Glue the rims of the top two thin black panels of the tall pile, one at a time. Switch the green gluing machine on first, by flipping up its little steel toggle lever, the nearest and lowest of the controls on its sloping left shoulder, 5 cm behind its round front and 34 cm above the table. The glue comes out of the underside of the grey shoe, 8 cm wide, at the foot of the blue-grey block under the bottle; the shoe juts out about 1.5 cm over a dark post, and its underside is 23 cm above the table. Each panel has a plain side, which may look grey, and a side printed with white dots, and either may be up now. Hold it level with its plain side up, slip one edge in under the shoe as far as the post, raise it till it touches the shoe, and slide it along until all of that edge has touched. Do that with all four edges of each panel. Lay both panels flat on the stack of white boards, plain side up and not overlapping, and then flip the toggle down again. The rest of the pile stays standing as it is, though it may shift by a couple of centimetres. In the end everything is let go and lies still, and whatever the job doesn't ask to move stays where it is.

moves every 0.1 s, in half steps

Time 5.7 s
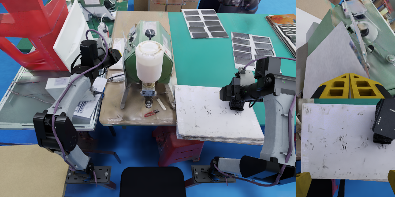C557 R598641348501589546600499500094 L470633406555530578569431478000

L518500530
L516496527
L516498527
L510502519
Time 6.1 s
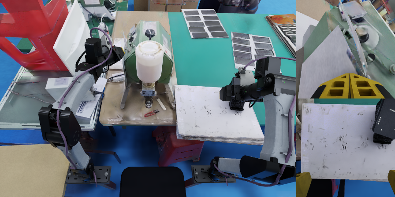C557 R598641348501589546600499500094 L473633411555528579568431477000

L503504508
hold
hold
L504492500
L510488501
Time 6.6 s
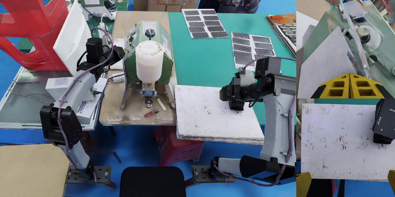C557 R598641348501589546600499500094 L474633411555528579569431477000

L514484501
L518488501
L522490500
L520496498
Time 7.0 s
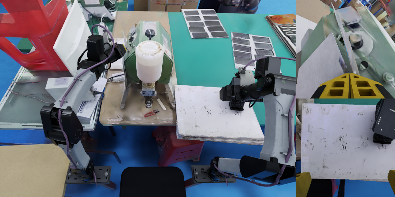C557 R598641348501589546600499500094 L475630412553528580569431478000

L520496498
L520498496500506500500
L522496496500508500500
L522496496502508498500
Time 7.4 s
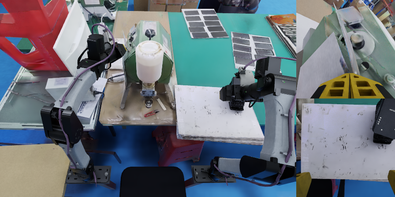C557 R598641348501589546600499500094 L475630412552529580570431480000

L513496485502508498500
L504494476502508498500
L491490461502508498500
L484486449502508498500
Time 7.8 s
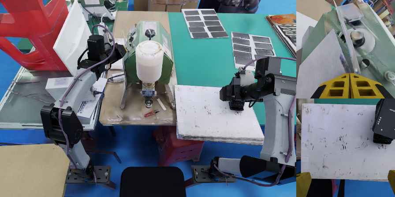C557 R598641348501589546600499500094 L475631411554530579569431479000

L476478446
L474472452
L469480459
L469494467
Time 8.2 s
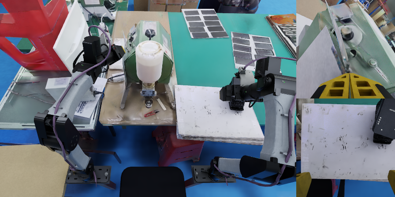C557 R598641348501589546600499500094 L474627405556527578567430476000

L470500469
L474500470
L474500470
L472498470
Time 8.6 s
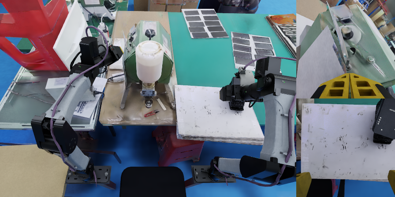C557 R598641348501589546600499500094 L472626403556526578567430475000

L474502472
L478506476
L482510478496500504500
L484512481496500504500
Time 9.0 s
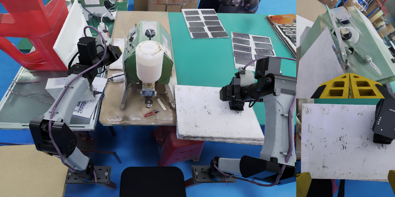C557 R598641348501589546600499500094 L471625402556525579567430474000

L481512482496498504500
L481512482496498504500
L481510482496498504500
L485506485
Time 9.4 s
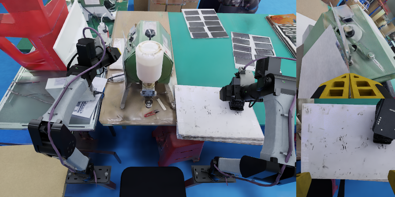C557 R598641348501589546600499500094 L470626400556527579568431476000

L493502491
L498506496
L500508500
L500506502
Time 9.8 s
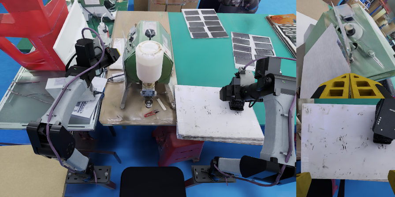C557 R598641348501589546600499500094 L469626399555528578568431476000

hold
hold
hold
R520508520496508500464 L492506473503506508540
R541518540492514499464 L485512445507510515540
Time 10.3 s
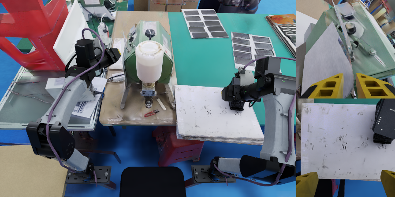C557 R599643349501589545600499499068 L468628398556529578569432476027

R556522553490520499482 L480514424508514521527
R565518562492524499500 L481504414512516523500
R565512560496524498500 L485502414514518525500
R561508557496524498500 L485514416512518525500
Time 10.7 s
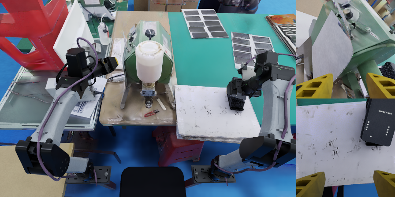C557 R608648359505593537599499489058 L464628384557531576574442467042

R564512555496524498500 L485524416508520527500
R565512558494526498500 L483528416508520527500
R564514553492526497500 L485526418508520527500
R562516551490526497500 L485528414508520527500
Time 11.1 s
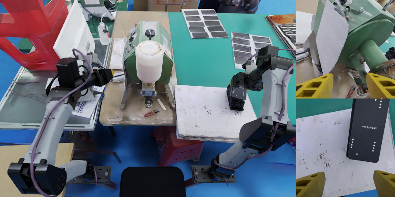C557 R618651369510594534598497478058 L460631371559534573578453459042

R558520545488526499500 L487526413508522527500
R557522537486524501500 L487528417506520527500
R546528524484522503500 L487530415506522527500
R535534511482518504500 L487534413504522526500
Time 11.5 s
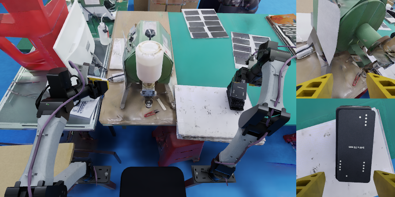C557 R627655378514595528595496469058 L457633358560538571580467450042

R526536502480514504500 L487536415502522524500
R516540495479510506500 L487536411502522524500
R511546487477508508500 L488536409504524524500
R505542482477506508500 L493534421500520520500
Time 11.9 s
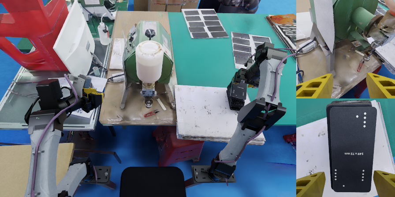C557 R629662380512597520594495466058 L452635345559542569580480443042

R503526484484506505500 L495532421500522520500
R503510486490504503500 L498532426498522520500
R503500486494504501500 L497528438499520516500
R503500488496504502500 L503522442499520512500
